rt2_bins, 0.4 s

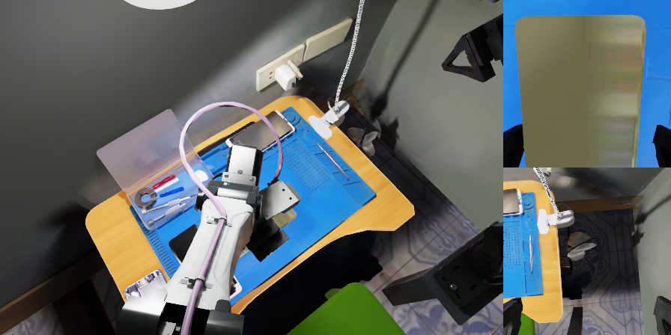R 280 -360 305, 48 -2 -88, 0 -100 2, 90. L 293 12 20, 1 -27 -96, -100 -7 1, 89. Camera 130 129 707, 36 -23 -90, -53 -85 0

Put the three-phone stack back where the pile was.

0 128 128 128 128 128 128 0 127 139 155 128 130 158 1
